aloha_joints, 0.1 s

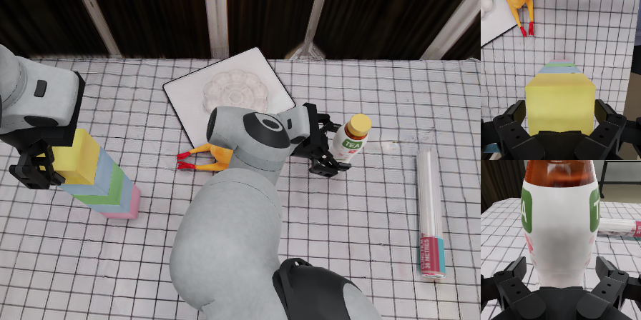R joints 59 51 -43 -107 -33 119 86, 584 -243 103, 6 -91 -42, -100 -7 0, 85. L joints 3 -17 0 -132 0 115 48, 457 276 335, 0 0 -100, -100 -1 0, 85. Camera 250 -5 857, 36 0 -93, 3 -100 1
[0.058, -0.293, -0.001, -2.307, 0.002, 2.014, 0.832, 1.00, 1.028, 0.894, -0.757, -1.867, -0.571, 2.082, 1.501, 1.00]

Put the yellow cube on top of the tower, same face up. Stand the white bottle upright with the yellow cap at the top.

[0.058, -0.295, -0.002, -2.297, 0.002, 1.999, 0.831, 1.00, 1.036, 0.889, -0.756, -1.867, -0.568, 2.075, 1.502, 1.00]
